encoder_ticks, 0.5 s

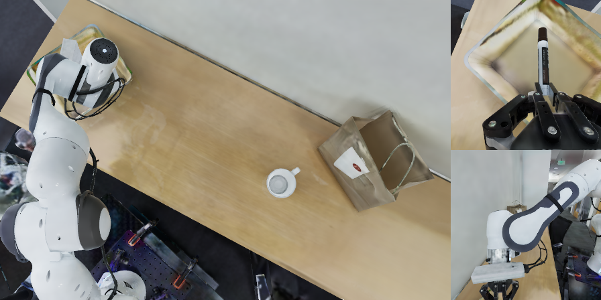R joints 46 33 -3 -95 33 129 80, 460 540 119, -21 37 -90, 86 51 1, 18. Camera 434 -80 1408, 10 10 -99, 65 -76 -1
2568,2428,2011,966,2429,3521,2955,18

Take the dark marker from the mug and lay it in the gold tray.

2559,2439,2020,977,2427,3521,2961,0
